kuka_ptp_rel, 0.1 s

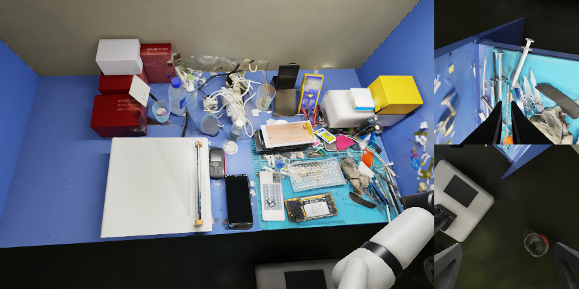R joints -95 89 -100 -141 83 56 11, 233 -206 251, 22 7 -97, 64 -77 9, 89. L joints -36 22 -58 -100 -51 -25 -74, 384 -86 90, 3 -24 -97, -10 97 -24, 8. Camera 342 473 736, 37 -5 -93, -5 -100 3

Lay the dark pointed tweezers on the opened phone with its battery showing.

L: PTP_REL {A1 0.78, A2 -1.84, A3 -0.46, A4 2.03, A5 -1.45, A6 0.07, A7 0.56}
L: GRIP(9.4)
